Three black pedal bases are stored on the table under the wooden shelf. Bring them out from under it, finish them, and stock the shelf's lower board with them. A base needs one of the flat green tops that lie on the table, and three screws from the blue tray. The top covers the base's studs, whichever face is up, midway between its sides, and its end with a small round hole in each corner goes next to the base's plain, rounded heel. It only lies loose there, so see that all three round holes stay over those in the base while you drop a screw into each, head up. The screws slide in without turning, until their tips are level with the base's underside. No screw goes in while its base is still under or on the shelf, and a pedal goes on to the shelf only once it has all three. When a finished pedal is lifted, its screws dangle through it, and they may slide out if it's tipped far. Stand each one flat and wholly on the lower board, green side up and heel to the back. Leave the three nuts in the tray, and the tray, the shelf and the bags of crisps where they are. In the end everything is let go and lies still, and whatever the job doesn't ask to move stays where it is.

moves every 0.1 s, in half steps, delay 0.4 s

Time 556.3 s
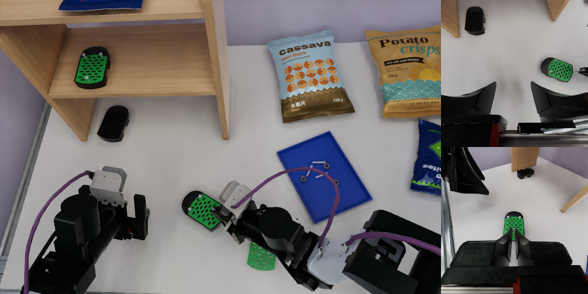C562 R484695316419521554555500583006 L436694318517555582598500480082

R506442495511500517494
R504436498513500518494
R496428502514500520494
R489426505515500522494
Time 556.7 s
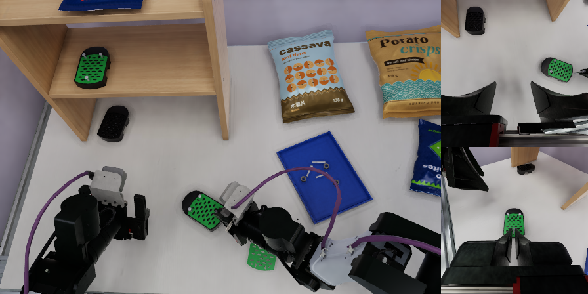C562 R486697315420526554555500583006 L436694318517555582598500480082

R490426507515500522494
R490428507515500522494
R490428507516500523494
R490436507512500521494
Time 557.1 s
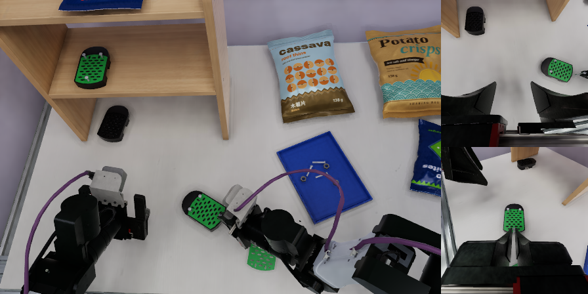C562 R487699314420528553555500583006 L436694318517555582598500480082

R492454506511500517494
R494476505507500510494
R495490504505500506494
R497496504502500504494
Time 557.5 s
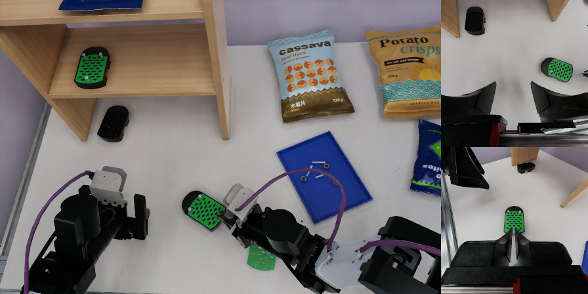C562 R487695314419525554555500583006 L436694318517555582598500480082

R496502502
R497506504
R499510503501500502494
R499516503500500500494
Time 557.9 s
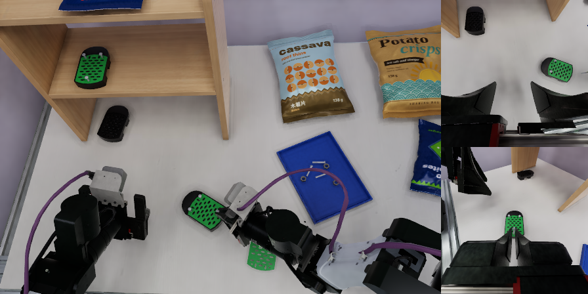C562 R487693314419521554555500583006 L436694318517555582598500480082

R498520501
R498516501
R499512503
R499506503
R497504504
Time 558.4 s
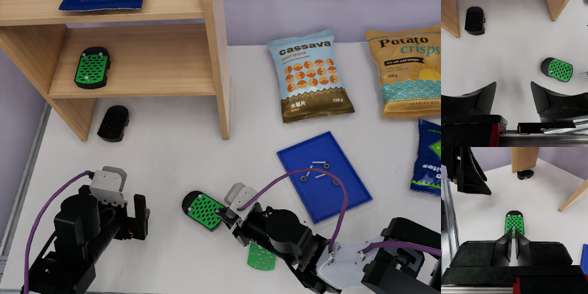C562 R487693314419522554555500583006 L436694318517555582598500480082

R496504502
R499506503
R498504501
hold
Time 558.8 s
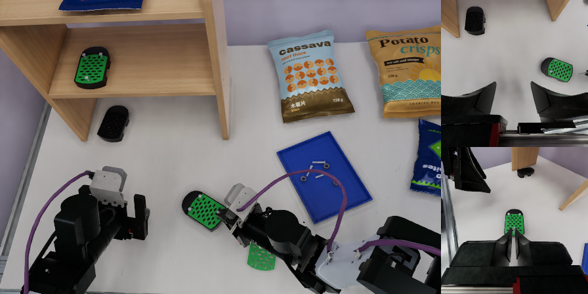C562 R487695314419522554555500583006 L436694318517555582598500480082

R498496501
R498496501
hold
hold
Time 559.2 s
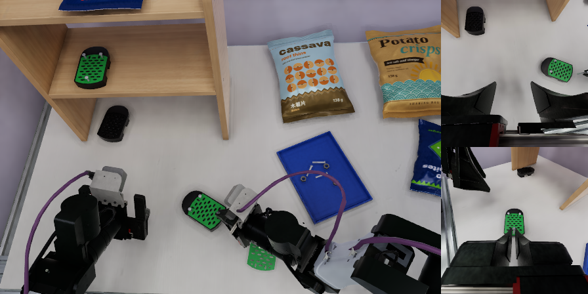C562 R487696314419522554555500583006 L436694318517555582598500480082

hold
R499508503498500496494
R497514504
R495518504497500495494
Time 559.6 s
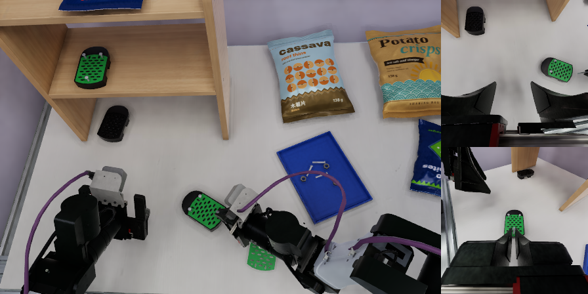C562 R486695315418521554555500583006 L436694318517555582598500480082

R492520506498498492494
R490508507
R490500507
R490496507
R490496507
R490496507
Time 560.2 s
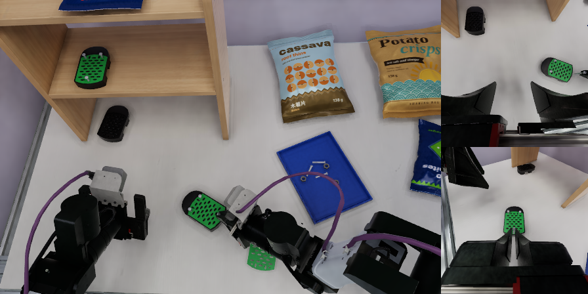C562 R487698314419524554555500583006 L436694318517555582598500480082

R490496507
R492496506
R497498504
hold
hold
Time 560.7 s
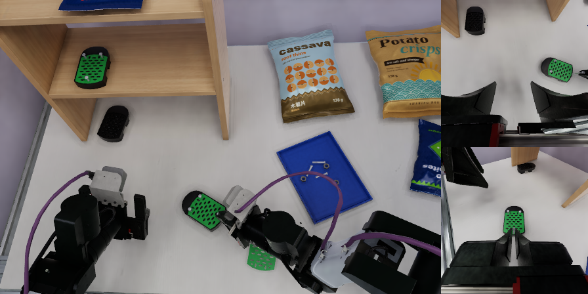C562 R486698315419524554555499583006 L436694318517555582598500480082

hold
hold
R499496503
R499496503
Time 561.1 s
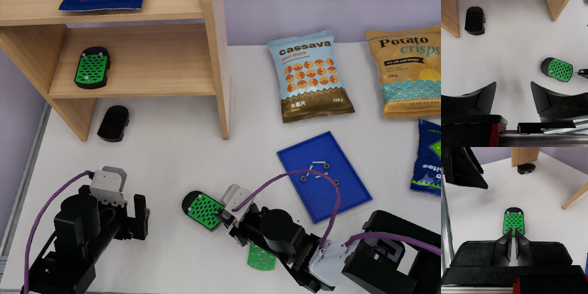C562 R486698315419525554555499583006 L436694318517555582598500480082

R499494503
R497492504502500504494
R497496504501502502494
R499502503
R500506500500502500494
R504512503
R504512503499502498494
R504510503
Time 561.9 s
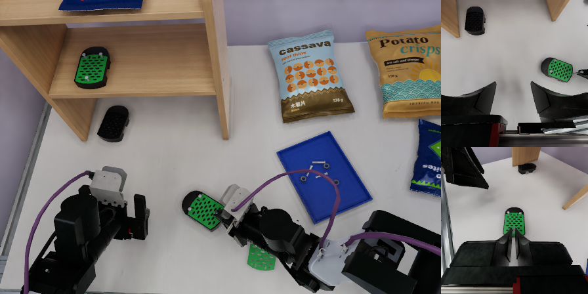C562 R485698315419525553554499584006 L436694318517555582598500480082

R501508502
R501510502499502498494
R502512504
R500510504
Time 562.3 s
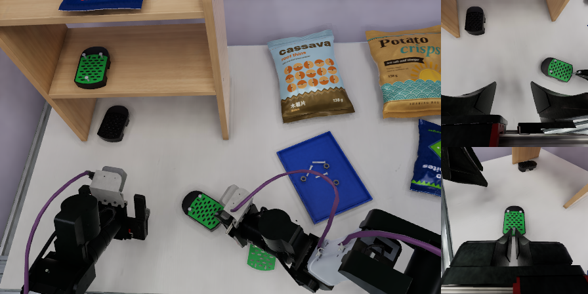C562 R485700315419526553554499584006 L436694318517555582598500480082

R502514504499502498494
R501516502
R504516500
R504516500
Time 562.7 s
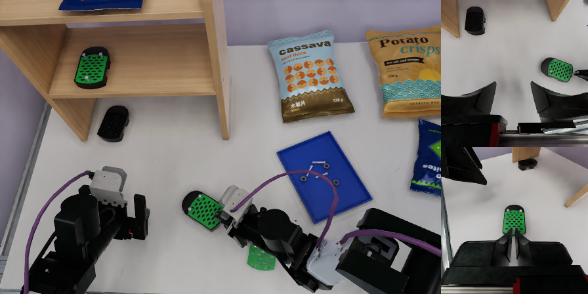C562 R485701315419527553554499584006 L436694318517555582598500480082

R505510502
R505510502
R504510500
R504510500
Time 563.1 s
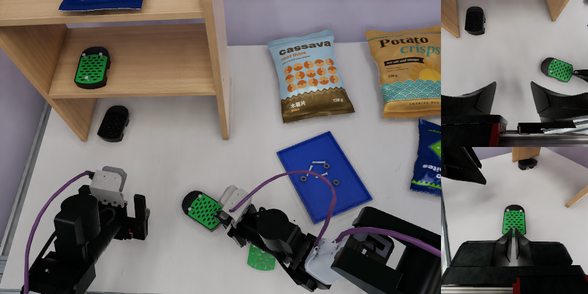C562 R485702315419527553554499584006 L436694318517555582598500480082

R504510500
R504510500
R504510500
R505510497
R504510498
R505510497
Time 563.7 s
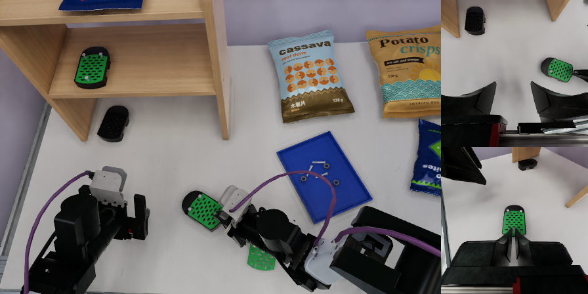C562 R485702316419526553554499584006 L436694318517555582598500480082

R506510499
R504510500501500493494
R504510503505498491494
R504510503505498491494
R502510504503500492494
R502510504503500492494
R502510504501500493494
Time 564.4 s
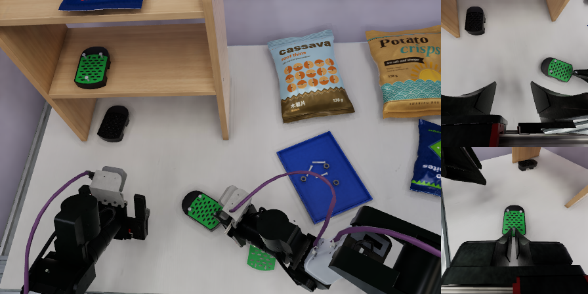C562 R485702316419526553554498584006 L436694318517555582598500480082

R502510504501500493494
R503510505501500493494
R502510504501500493494
R502510504
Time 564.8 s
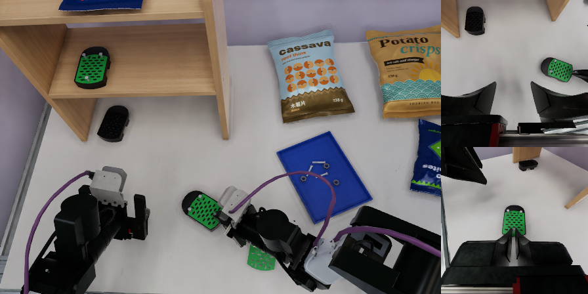C562 R485702316419526552554497584006 L436694318517555582598500480082

R501510502
R503510501
R504510503
R504510503
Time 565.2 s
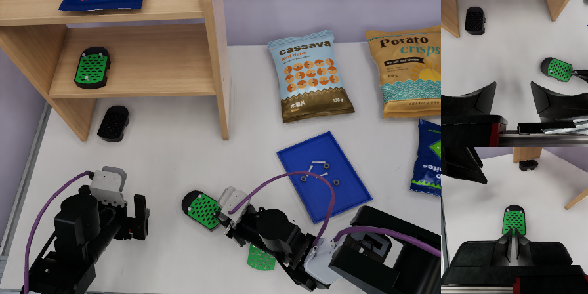C562 R484702316419526552553496585006 L436694318517555582598500480082

R504510503
R503510501
R503510501
R504512503501502493494
R504514505506500490494
R506516504506500490494
R506516504505500491494
R506516504501502493494
R508514503499502494494
R508514503499504494494
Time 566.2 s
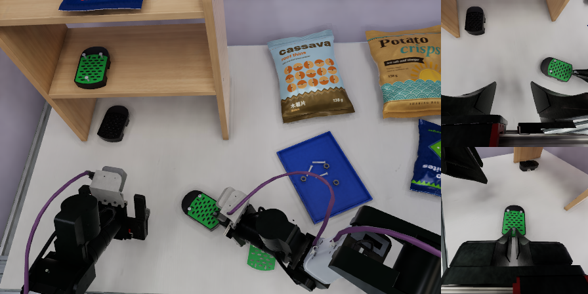C562 R484701316419526552552494585006 L436694318517555582598500480082

R508514503499504494494
R507514501499502494494
R508514503499504494494
R508514503499504494494
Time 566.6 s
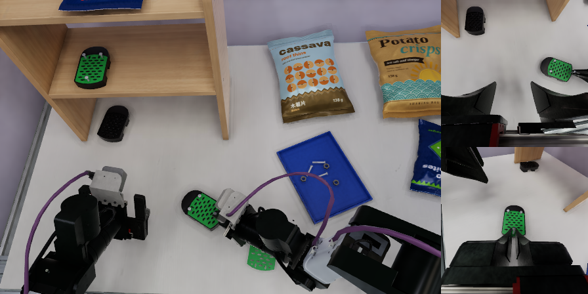C562 R484701316418526552551492585006 L436694318517555582598500480082

R508514503499504494494
R508514503499504494494
R508514503497504495494
R508514503497504495494
R498488510504504503494
R490462516507504510494
R485448519512504514494
R479434521514504520494
R476420519517502525494
R472410516517500530494
R473402513518498531494
R473396509519496533494
R475390508519496533494
